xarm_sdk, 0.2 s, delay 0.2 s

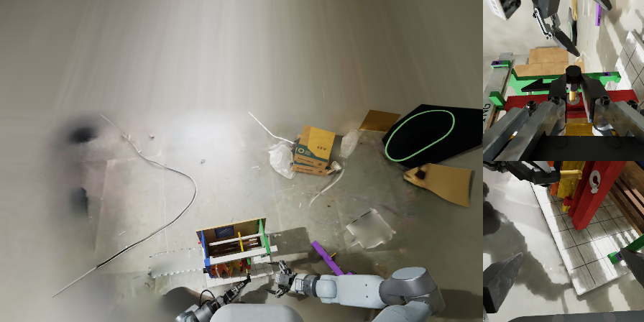R 325 -67 88, 28 73 -62, 96 -16 24, 101. L 302 12 121, 62 -78 -2, 1 4 -100, 15. Camera 41 14 1564, 50 2 -87, 1 -100 -2
right.set_servo_cartesian([325.5, -66.7, 88.5, 158.6, -47.9, 96.9])
right.set_gripper_position(845)
left.set_servo_cartesian([301.5, 11.9, 120.6, -91.4, 2.1, -141.6])
left.set_gripper_position(125)

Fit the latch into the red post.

right.set_servo_cartesian([325.5, -66.6, 88.6, 158.7, -48.0, 96.9])
right.set_gripper_position(850)
left.set_servo_cartesian([305.4, 4.1, 121.0, -89.9, 2.9, -141.0])
left.set_gripper_position(0)
